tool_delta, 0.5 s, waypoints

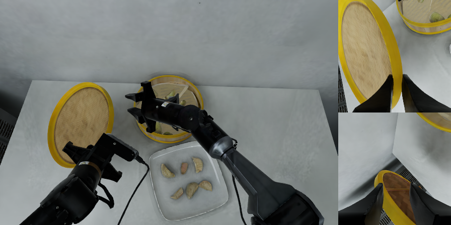R -113 560 299, -77 45 45, 6 75 -66, 37. L -186 561 156, -12 79 60, 80 43 -42, 11. Camera 777, 0 90 43, 100 1 0

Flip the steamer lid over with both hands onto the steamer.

R481493544510489538501 L574451490491508478489
